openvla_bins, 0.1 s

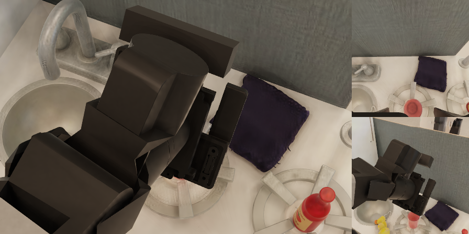R 1 18 567, 31 -31 90, 91 37 -18, 74. Camera 655, 0 -43 -90

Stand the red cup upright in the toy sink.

128 131 129 128 128 128 255
